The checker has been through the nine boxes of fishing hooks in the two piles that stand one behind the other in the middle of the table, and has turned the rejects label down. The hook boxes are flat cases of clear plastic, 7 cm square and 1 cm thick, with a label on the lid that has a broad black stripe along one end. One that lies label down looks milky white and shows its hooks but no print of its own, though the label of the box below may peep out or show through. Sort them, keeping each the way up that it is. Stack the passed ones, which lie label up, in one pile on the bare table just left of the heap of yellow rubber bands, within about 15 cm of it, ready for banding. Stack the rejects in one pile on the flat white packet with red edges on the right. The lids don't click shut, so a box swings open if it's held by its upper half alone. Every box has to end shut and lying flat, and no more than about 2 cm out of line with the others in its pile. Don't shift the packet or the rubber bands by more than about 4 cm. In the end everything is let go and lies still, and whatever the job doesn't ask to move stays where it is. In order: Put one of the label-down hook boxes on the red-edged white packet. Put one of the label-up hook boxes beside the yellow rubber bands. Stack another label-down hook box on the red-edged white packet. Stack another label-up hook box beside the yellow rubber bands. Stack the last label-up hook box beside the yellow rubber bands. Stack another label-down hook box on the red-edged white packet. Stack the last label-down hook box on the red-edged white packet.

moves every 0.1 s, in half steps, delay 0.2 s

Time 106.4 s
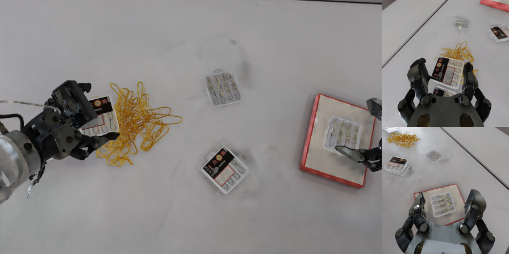C573 R604699311429542557557485581101e681618228 L490702312570541558558515420084e429626216

L450506482
L458506485
L460506483500502500490
L454508484
L471506490
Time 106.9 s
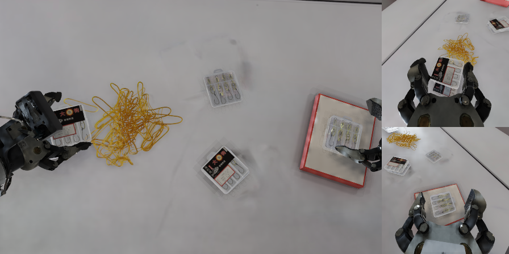C573 R604699311429542557557485581101e681618228 L476702308570541558557516420084e427622214

L485516494
L493522495
L495522495
L496514500
L498512500e508518497
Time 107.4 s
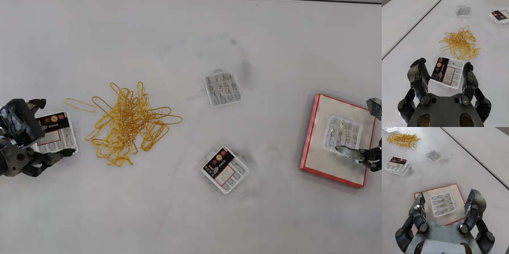C573 R604699311429542557557485581101e681618228 L472706306570542558557516420084e427623214

L500514500
L498514500
L498514500500500500520
L498512500500500500520
L500506502500500500516
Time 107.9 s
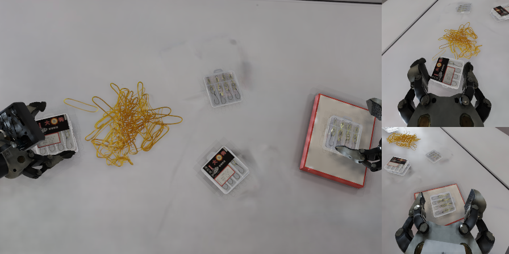C573 R604699311429542557557485581101e681618228 L472709306570542558557516419086e429626213

hold
hold
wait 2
L500484500
L500464500
L529460493500510500500
